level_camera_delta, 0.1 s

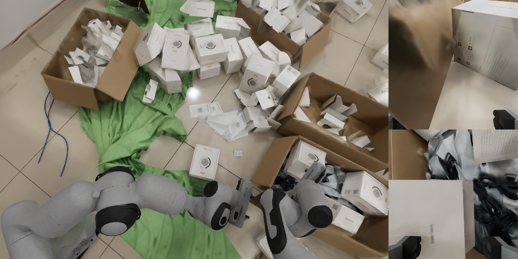R 468 891 98, 31 82 49, -43 58 -69, 62. L 267 1027 -21, 69 67 -25, -34 0 -94, 78. Camera 1092, 1 94 33, 100 -1 0

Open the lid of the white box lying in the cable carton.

R503499506510500494507 L500500500500500500501
